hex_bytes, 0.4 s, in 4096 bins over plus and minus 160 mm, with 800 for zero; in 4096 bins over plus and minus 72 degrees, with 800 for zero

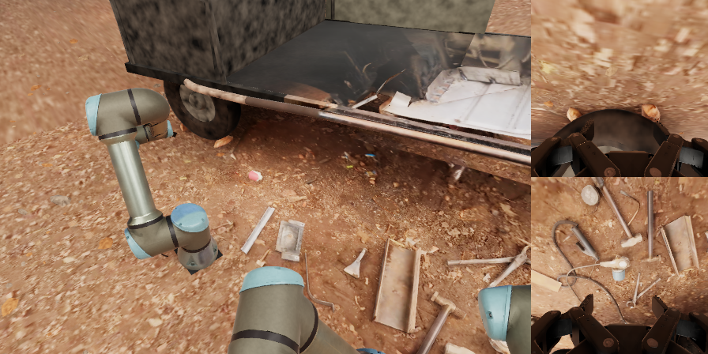R 578 679 286, 40 87 29, -60 1 80, 88. L -469 1001 1375, 53 65 55, -72 0 69, 87. Camera 1103, 0 69 72, 100 0 0

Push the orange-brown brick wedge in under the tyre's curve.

done
